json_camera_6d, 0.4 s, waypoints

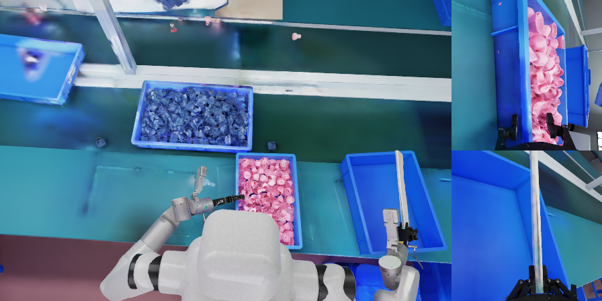R 640 271 1073, 58 -37 73, 76 -10 -65, 9. L 49 196 1230, 82 -8 57, 52 -33 -79, 44. Camera 1276, 2 -40 -91
{"right": {"position": [0.640, 0.271, 1.073], "rotation": [-0.314, -0.924, -0.219, 0.755, -0.103, -0.647], "gripper": 0.009}, "left": {"position": [0.049, 0.196, 1.230], "rotation": [-0.248, -0.942, 0.226, 0.522, -0.326, -0.788], "gripper": 0.044}}

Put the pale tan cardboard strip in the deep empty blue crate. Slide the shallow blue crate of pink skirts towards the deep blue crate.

{"right": {"position": [0.667, 0.263, 1.074], "rotation": [-0.144, -0.981, -0.132, 0.850, -0.053, -0.525], "gripper": 0.000}, "left": {"position": [0.014, 0.197, 1.202], "rotation": [-0.250, -0.942, 0.223, 0.524, -0.325, -0.787], "gripper": 0.045}}
